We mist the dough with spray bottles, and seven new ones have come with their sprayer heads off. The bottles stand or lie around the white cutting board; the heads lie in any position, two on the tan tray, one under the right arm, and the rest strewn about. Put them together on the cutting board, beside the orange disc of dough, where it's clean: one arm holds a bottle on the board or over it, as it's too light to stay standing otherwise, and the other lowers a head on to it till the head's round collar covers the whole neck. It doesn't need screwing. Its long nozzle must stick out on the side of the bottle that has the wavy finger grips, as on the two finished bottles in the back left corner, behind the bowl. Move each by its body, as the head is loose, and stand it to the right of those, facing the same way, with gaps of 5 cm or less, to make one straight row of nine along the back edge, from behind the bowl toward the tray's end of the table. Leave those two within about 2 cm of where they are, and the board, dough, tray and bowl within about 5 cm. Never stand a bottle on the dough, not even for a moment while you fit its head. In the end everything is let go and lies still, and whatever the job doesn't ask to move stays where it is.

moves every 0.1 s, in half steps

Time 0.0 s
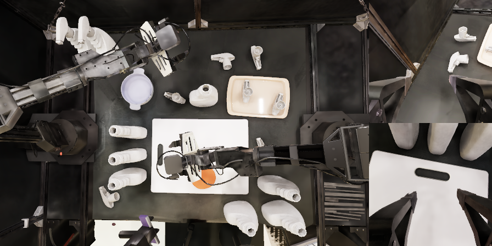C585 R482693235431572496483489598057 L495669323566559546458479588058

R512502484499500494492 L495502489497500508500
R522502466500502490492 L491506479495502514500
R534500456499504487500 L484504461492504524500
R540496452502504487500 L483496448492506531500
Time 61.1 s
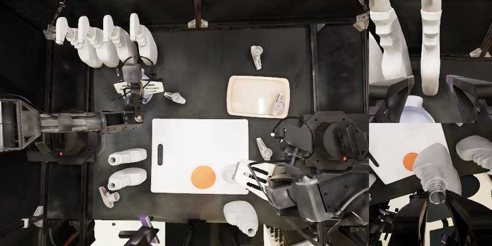C585 R538634226494600494593504464020 L460683313500542591400500500049

R486550527506498495490
R487560528506498495490
R487570532506498492490
R490550527504498495490
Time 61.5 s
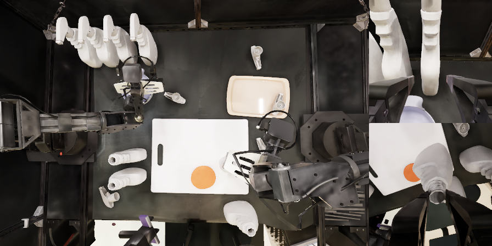C585 R536643230498600497594501465020 L460683313500542591400500500049

R493546520502498497490
R495544514
R497544510504498498490
R497536510
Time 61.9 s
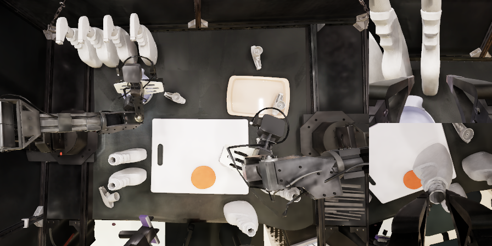C585 R536652233500600498594500465020 L460683313500542591400500500049

R500524507
R498520503
R499518502
R499518502
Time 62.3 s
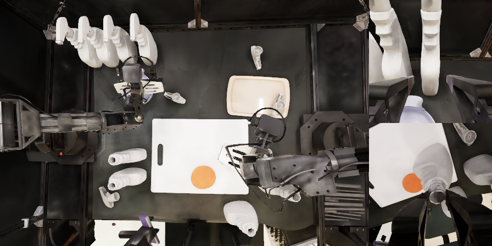C585 R536656233500600499594499465020 L460683313500542591400500500049

R499516502
R499514502
R499514502
R499510502
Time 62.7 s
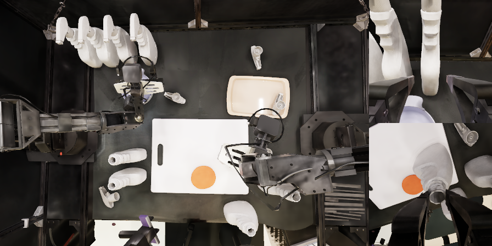C585 R536659233500600499594499465020 L460683313500542591400500500049

R499506502
hold
hold
hold
hold
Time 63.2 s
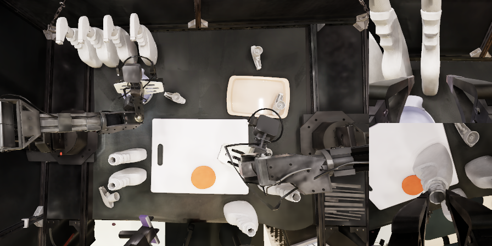C585 R536660234500600499594499465020 L460683313500542591400500500049

hold
hold
hold
R500498500500500500528 L515490486501506498508
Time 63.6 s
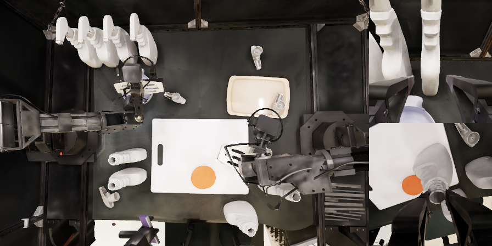C585 R536660234500600499594500465022 L461683313500541591400500500051

R500498500500500500528 L532480473501514496508
R500498500500500500523 L548468458500522493500
R500498500500500500505 L558464451499528492500
L551470458499526492500
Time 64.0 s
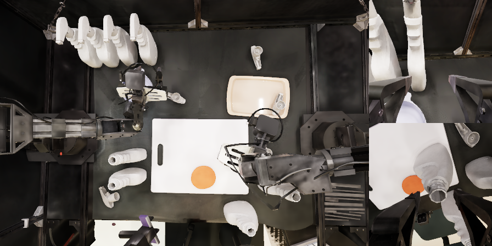C585 R536660234500600499594500465047 L468678306513541590401504513057

L547472455499526492500
L552470449497530493500
L546474454498526496500
R498482499 L546474450498528496500
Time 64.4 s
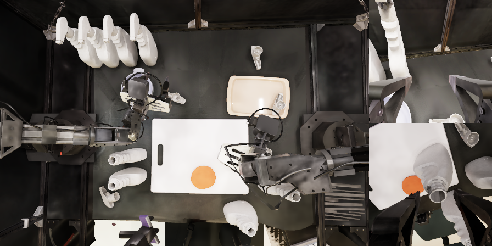C585 R536659234500600499594500465047 L476673298528542586404507528057

R497464500 L550472445501530496500
R497464500 L544476450501528496500
R503474512502502497500 L545476444501530496500
R508482523506506495500 L548476441500532497500
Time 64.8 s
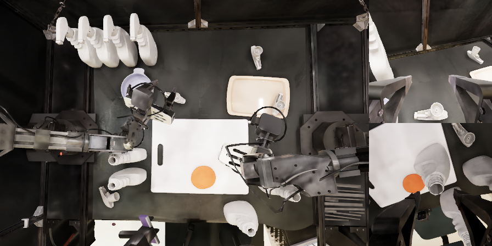C585 R536654235501600500594499465047 L483670289543541580411509544057

R510488524506506495500 L540480448501528498500
R514498535510512490500 L543478440502530497500
R519506546513518485500 L546478437502532497500
R516508543511518485500 L539480442501528498500
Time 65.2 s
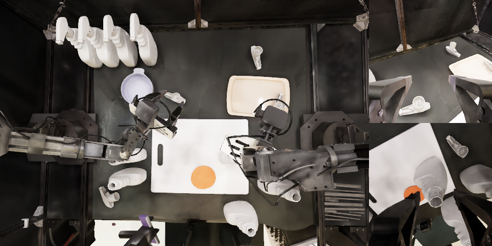C585 R539654240507600505592496460047 L489667280556540573419509557057

R517512545512520484500 L540484438501530498500
R518518547514522481500 L543484434502534497500
R515516541513520482500 L538484441504530498500
R516520539513520482500 L537488435503530500500
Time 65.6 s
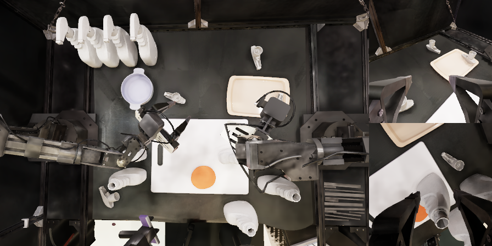C585 R542657249520597512585489448047 L496664269569539561432508573057

R518524540514524481500 L540490431504532501500
R514522535513520482500 L537492438503528500500
R517526535512520479500 L537498435506530499500
R519530536515522476500 L540508431507532500500
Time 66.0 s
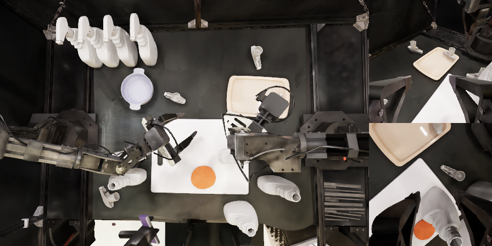C585 R544661255532593516576484437047 L501663258579537549446506584057

R518526530512520479500 L536510437504528501500
R519528531515522479500 L537514435503528502500
R521534535516526477500 L539522432503528502500
R518528526511520481500 L530518445502522501500
